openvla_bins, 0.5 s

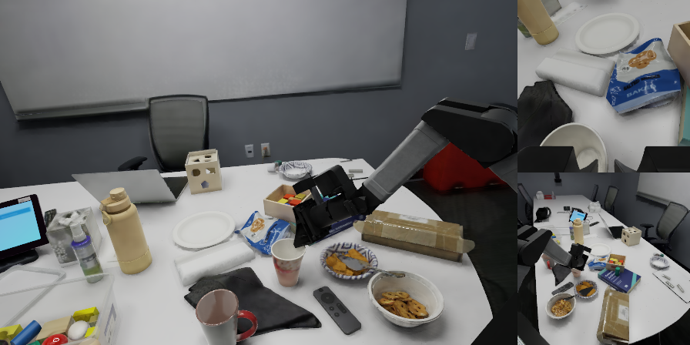R 110 189 831, -64 42 65, 64 -19 75, 18. Camera 620, -10 -91 -41

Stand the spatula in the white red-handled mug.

129 126 127 128 128 128 62
